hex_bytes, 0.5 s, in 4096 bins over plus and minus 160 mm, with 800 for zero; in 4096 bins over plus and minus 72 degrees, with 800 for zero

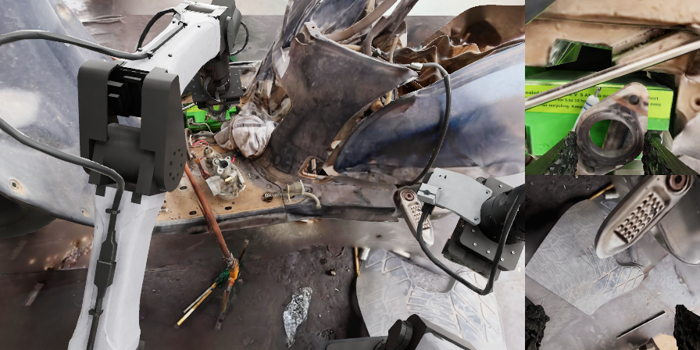R 319 427 158, 12 98 17, 55 -20 81, 79. L -78 530 494, -4 97 23, 98 -1 21, 42. Camera 556, 4 86 51, 100 -4 0

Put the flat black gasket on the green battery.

80080080080080080029F7FD807807800800800A0C
